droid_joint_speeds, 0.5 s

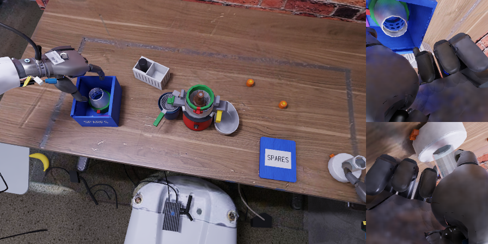R joints -95 -28 25 -94 -10 14 -3, 417 -484 55, 60 47 -65, -61 79 1, 35, tips -52 -141 231, -51 -186 233, -20 -138 138, 3 -141 131, 16 -149 122. L joints 46 62 9 -80 39 -49 -16, 516 352 118, 1 -1 -100, 95 -32 1, 72, tips -79 131 214, -80 214 215, -36 150 119, -14 155 117, 2 161 108. Camera 187 0 810, 36 6 -93, 17 -99 0

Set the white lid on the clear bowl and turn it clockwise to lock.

[-0.02, -0.14, 0.09, -0.06, 0.34, 0.20, 0.38, 1.00, 0.000, 0.000, 0.000, 0.000, 0.000, 0.000, 0.000, 0.000, 0.000, 0.000, 0.000, 0.000, 0.000, 0.000, 0.000, 0.14, -0.16, -0.05, -0.09, -0.40, 0.21, -0.09, 0.30, 0.002, 0.005, 0.000, 0.001, -0.002, 0.000, 0.000, 0.000, 0.000, 0.000, 0.000, 0.000, 0.000, 0.000, 0.000]
